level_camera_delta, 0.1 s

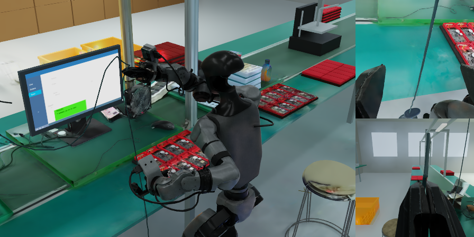R -160 453 1162, -69 -28 -67, -70 -2 72, 3. L -109 785 1066, -48 39 79, 81 -15 56, 80. Camera 958, 0 47 88, 100 0 0

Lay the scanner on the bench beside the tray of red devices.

R500486506497500502497 L504515500496500497499
